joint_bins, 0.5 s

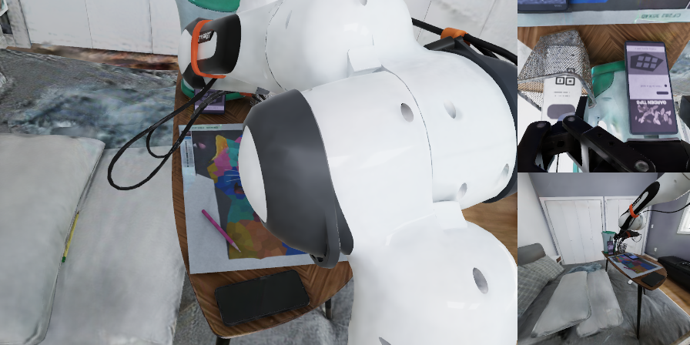R joints 56 11 -49 -116 15 161 -4, 716 89 163, 58 5 -81, -5 100 3, 88. Camera -111 202 702, 70 -15 -70, -12 -99 10

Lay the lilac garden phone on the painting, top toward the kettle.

124 150 135 148 137 129 137 255
